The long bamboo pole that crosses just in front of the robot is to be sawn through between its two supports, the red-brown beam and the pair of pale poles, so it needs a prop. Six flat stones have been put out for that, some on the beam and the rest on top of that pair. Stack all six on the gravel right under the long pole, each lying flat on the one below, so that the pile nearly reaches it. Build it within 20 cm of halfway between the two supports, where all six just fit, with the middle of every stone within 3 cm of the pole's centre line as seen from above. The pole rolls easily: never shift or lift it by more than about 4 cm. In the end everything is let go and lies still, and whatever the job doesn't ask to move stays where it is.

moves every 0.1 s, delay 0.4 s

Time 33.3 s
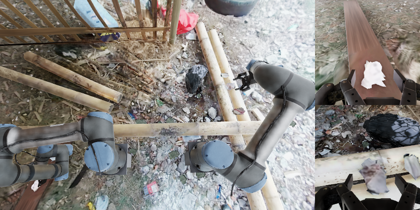C568 R654777404427568500501500600085 L298789225457557430415500553075

R493510500 L496513494
R493510500 L497514495
R493510500 L496513495
R493510500 L496513495
R494509500 L497511495
R495507500 L498510496
R497504500500500500460 L499506498500501500460
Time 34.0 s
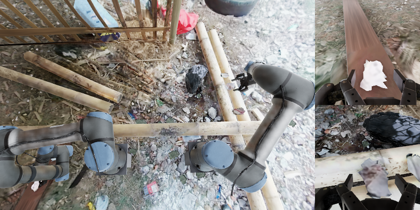C568 R652781404427568500501500600085 L297793224457557430415500553075

R499502500500500500460 L499503499500501500460
R500500500500500500460 L500500499500501500460
R500500501500500500460 L500500499500500500460
R500500500500500500460 L500500499500500500460
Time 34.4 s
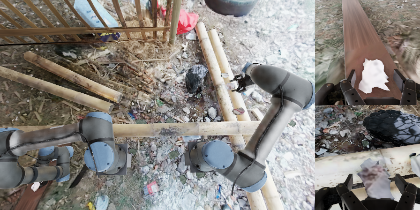C568 R650783404427568500501500600084 L296797222457557430415500553075

R500500500500500500460 L500500500500500500460
R500500500500500500460 L500501500500500500460
hold
hold
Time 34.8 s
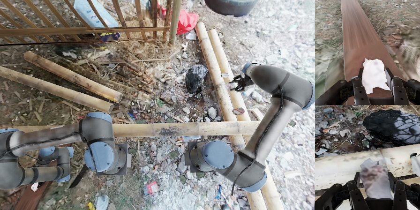C568 R649784404427568500501500600059 L296797222456557431416500554045

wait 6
R500489500
R500477500
R491458498500498500490
R484447497501495500460
R460458489501488500460
R443475484501483500460
R429495480500480499490
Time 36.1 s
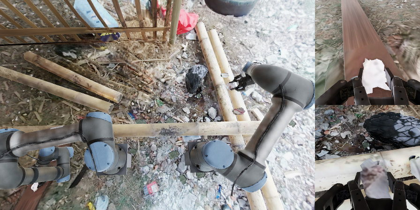C568 R649779403427568500501501600056 L296797222456557431415500553045

R429501481500480499490
R429506481500480499490
R429505481501479500490
R429505480501479500490
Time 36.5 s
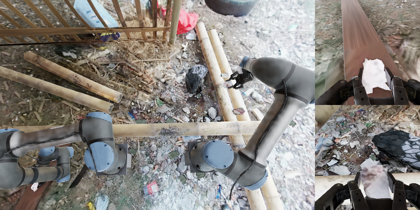C568 R634767398427568489486500599056 L296797222456557431415500553045

R429504480501479500490
R429503480500479500490
R429502481501479500490
R429501481501479500490
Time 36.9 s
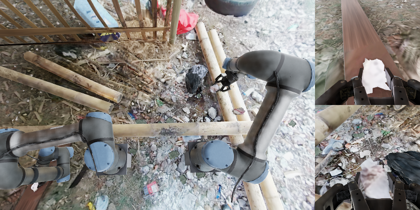C568 R608770390432568471461501592056 L296797222456557431415500553045

R428501481501479500490
R428500481500479500490
R428499481501479500490
R429499481501480500490
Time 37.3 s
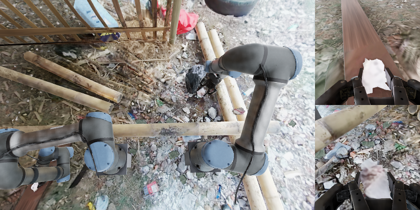C568 R582771381442568454438500579056 L296797222456557431415500553045

R429500481501479500490
R429505481500480500490
R429508481501479500490
R429513480501480500490
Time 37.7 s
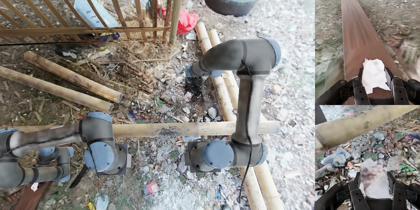C568 R556772373456568441420500560056 L296797222456557431415500553045

R430516480500480500490
R431520480500480500490
R432522481500480500490
R439528477500482500490
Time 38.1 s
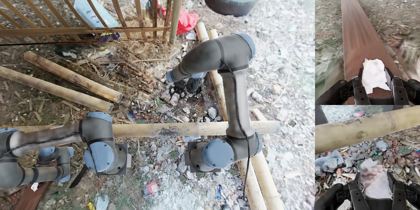C568 R531774365472568432407500537056 L296797222456557431415500553045

R444533476500484500490
R460538472500488500490
R470540471500492500490
R487534475500496500490
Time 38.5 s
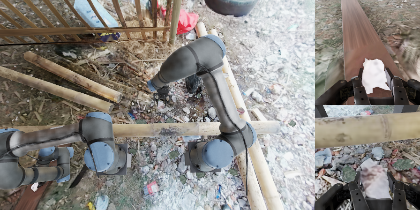C568 R506781357490568427401500513056 L296797222456557431415500553045

R493527480
R499513491
R500506495
R500500500
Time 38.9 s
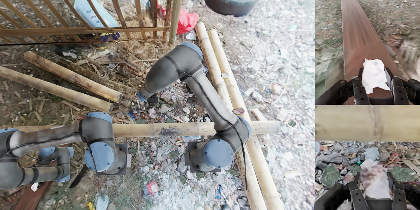C568 R493795346501568426400500499056 L296797222456557431415500553045

hold
hold
hold
R499504493
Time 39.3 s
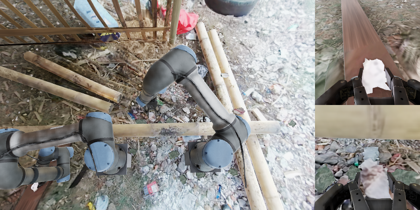C568 R492800342501568427400500498056 L296797222456557431415500553045

R499510485
R498517472
R498521466
R498520462
R499517462
R499512463
R500509465
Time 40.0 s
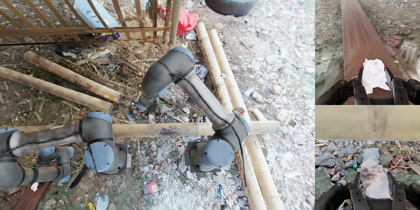C568 R492804336501568427400500498056 L296797222456557431415500553045

R500506471
R500505476
R500502486
R500501494
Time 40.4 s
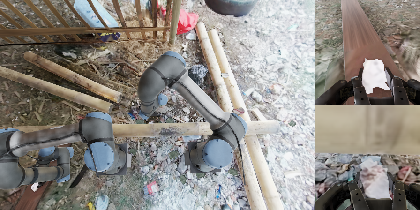C568 R491810323501568427400500498056 L296797222456557431415500553045

hold
hold
hold
R500501500
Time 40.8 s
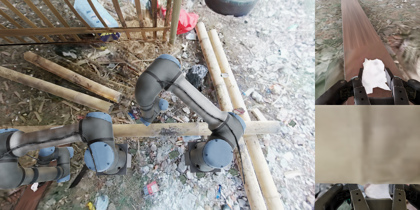C568 R492811315501568427400500498056 L296797222456557431415500553045

R501502499
R501503499501501500490
R500502499
R500502499
R500502500
R501503500
R500503500
R500503500
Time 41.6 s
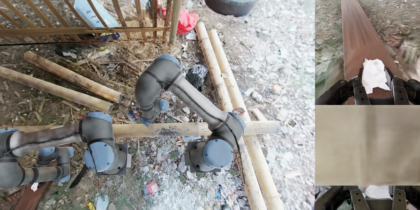C568 R492812315501569427400500499056 L296797222456557431415500553045

R500503500
R500503500
R500503500
R500502500
